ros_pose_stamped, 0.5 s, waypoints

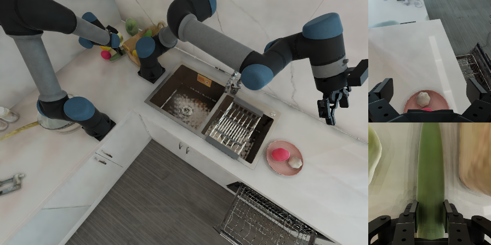R -296 248 33, 18 23 -96, 98 -14 16, 25. L 915 189 464, 72 -16 -67, -22 -98 0, 85. Camera 648 -296 947, -23 34 -91, 83 56 0
right_pose: {position: {x: -0.2963, y: 0.2483, z: 0.0331}, orientation: {x: -0.740, y: -0.656, z: -0.147, w: 0.025}}
right_gripper: {position: 0.0255}
left_pose: {position: {x: 0.9148, y: 0.1890, z: 0.4637}, orientation: {x: 0.910, y: -0.099, z: 0.401, w: 0.044}}
left_gripper: {position: 0.0847}

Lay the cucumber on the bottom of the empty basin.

right_pose: {position: {x: -0.2874, y: 0.2396, z: 0.1777}, orientation: {x: -0.644, y: -0.750, z: -0.144, w: 0.046}}
right_gripper: {position: 0.0004}
left_pose: {position: {x: 0.9144, y: 0.1907, z: 0.4665}, orientation: {x: 0.909, y: -0.099, z: 0.402, w: 0.045}}
